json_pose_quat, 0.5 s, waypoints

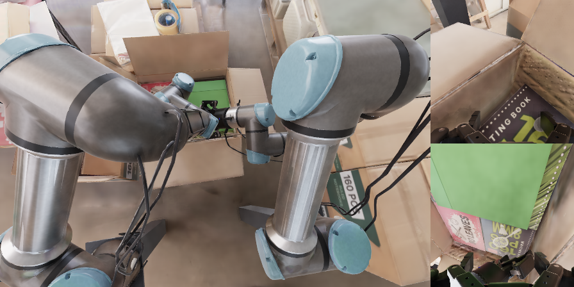R 463 -5 333, 26 67 -70, -94 0 -34, 88. L 440 166 232, -38 44 -82, 71 71 5, 88. Camera 168 46 1150, 23 -13 -97, -15 -98 10
{"right": {"position": [0.463, -0.005, 0.333], "rotation": [0.365, -0.694, 0.606, 0.134], "gripper": 0.088}, "left": {"position": [0.440, 0.166, 0.232], "rotation": [0.268, -0.357, -0.884, -0.138], "gripper": 0.088}}

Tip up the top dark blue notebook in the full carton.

{"left": {"position": [0.448, 0.165, 0.224], "rotation": [0.269, -0.357, -0.884, -0.139]}}
